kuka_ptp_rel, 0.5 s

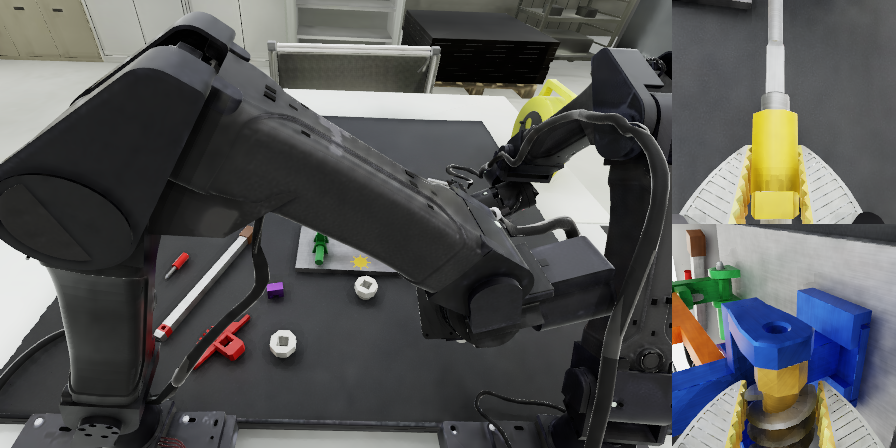R joints -2 124 74 -46 -60 -6, 364 -133 73, 0 86 -50, 0 -50 -86, 27. L joints -81 108 75 -37 -36 -81, 145 -133 132, 62 -21 -76, -3 -97 25, 18. Camera -155 38 522, 76 -1 -65, 2 -100 4

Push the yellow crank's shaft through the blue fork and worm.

R: GRIP(0.0)
L: PTP_REL {A1 3.09, A2 3.40, A3 -3.73, A4 10.79, A5 0.28, A6 3.40}
L: GRIP(0.0)
